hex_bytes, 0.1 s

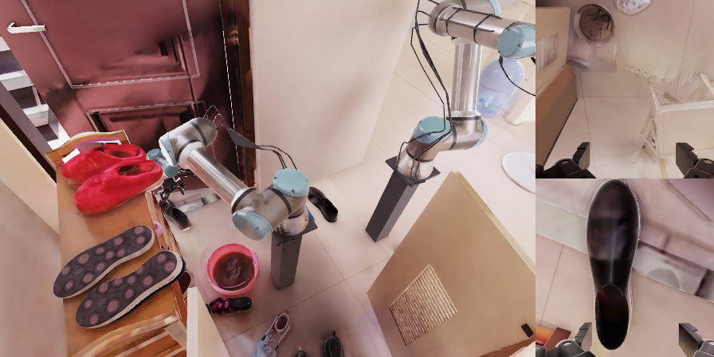R -514 1355 996, 17 97 -18, 68 2 73, 87. L 838 533 550, 20 88 -44, 90 1 44, 88. Camera 1522, 0 76 65, 100 0 0

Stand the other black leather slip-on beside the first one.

81B7E880B80080080000E800800800800800800000
